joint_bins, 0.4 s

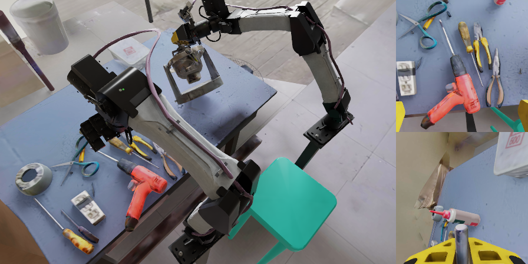R joints 17 133 110 -1 -43 45, 564 -16 193, 44 85 -30, 29 -45 -84, 8. L joints 13 77 97 -82 6 11, 278 360 305, 47 1 -88, 2 -100 -1, 94. Camera -120 439 840, 41 -35 -84, -63 -77 1

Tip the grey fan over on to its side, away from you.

126 147 159 100 123 138 0 128 128 128 128 128 128 255
